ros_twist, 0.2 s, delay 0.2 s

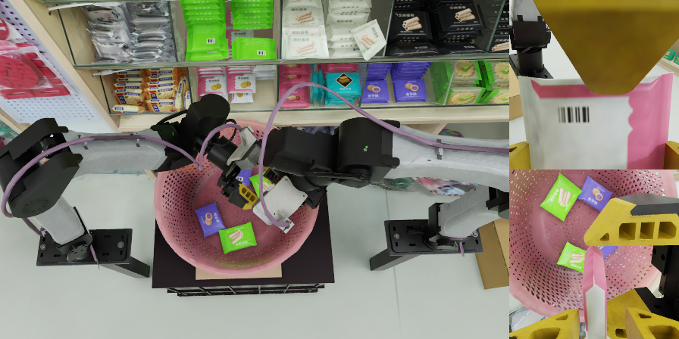R 64 -44 241, 11 40 -91, 59 71 39, 26. L 75 -24 192, -60 -78 -17, -80 57 16, 71. Camera -173 -3 979, 34 1 -94, -3 -100 -2

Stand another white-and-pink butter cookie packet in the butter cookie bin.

right_twist: {linear: {x: 0.001, y: 0.002, z: 0.003}, angular: {x: 0.01, y: 0.00, z: 0.00}}
right_gripper: {position: 0.016}
left_twist: {linear: {x: 0.000, y: 0.000, z: 0.000}, angular: {x: 0.00, y: 0.00, z: 0.00}}
left_gripper: {position: 0.069}
